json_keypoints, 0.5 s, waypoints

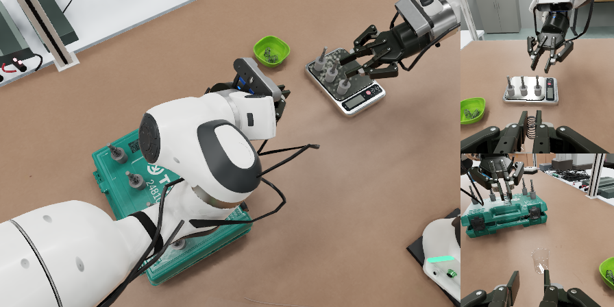R 450 -506 175, 29 84 -46, 95 -33 0, 35. L 450 -307 221, 4 -88 -47, -100 -4 0, 14. Camera 152 15 810, 36 -24 -90, -53 -85 1
{"right": {"points": [415.0, -606.4, 230.6, 424.0, -496.8, 175.3, 475.8, -514.7, 175.4]}, "left": {"points": [445.2, -200.6, 277.4, 432.3, -307.4, 221.4, 466.7, -306.0, 221.5]}}

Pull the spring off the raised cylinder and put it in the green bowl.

{"right": {"points": [436.8, -542.5, 244.1, 425.0, -432.3, 190.4, 479.6, -440.3, 190.3]}, "left": {"points": [445.6, -219.4, 273.2, 439.3, -325.9, 217.5, 459.6, -325.2, 217.5]}}
